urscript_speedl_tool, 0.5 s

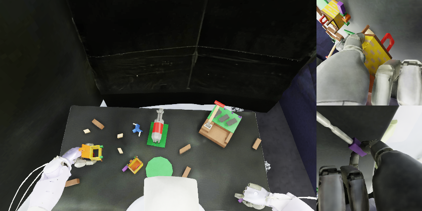R 438 1227 116, -14 99 -2, 71 8 -70, 13, tips -37 -92 191, -34 -110 190, -18 -81 94, 4 -77 91, 19 -89 78. L -351 1205 336, 61 79 7, -24 10 96, 66, tips -52 65 198, -52 145 197, -19 77 97, 5 76 97, 19 85 80. Camera 1285, 1 88 48, 100 -1 0

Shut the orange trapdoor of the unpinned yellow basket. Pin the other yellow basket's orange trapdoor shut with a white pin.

speedl(in_tool([-0.113, -0.367, 0.016, 0.69, -0.25, 0.04]), a=5) # right
rq_move(255) # right
set_thumb([0.000, 0.000, 0.000]) # right
set_index([0.000, 0.000, 0.000]) # right
set_middle([0.000, 0.000, 0.000]) # right
set_ring([0.000, 0.000, 0.000]) # right
set_little([0.000, 0.000, 0.000]) # right
speedl(in_tool([0.000, 0.000, 0.000, 0.00, 0.00, 0.00]), a=5) # left
rq_move(127) # left
set_thumb([0.000, 0.000, 0.000]) # left
set_index([0.000, 0.000, 0.000]) # left
set_middle([0.000, 0.000, 0.000]) # left
set_ring([0.000, 0.000, 0.000]) # left
set_little([0.000, 0.000, 0.000]) # left
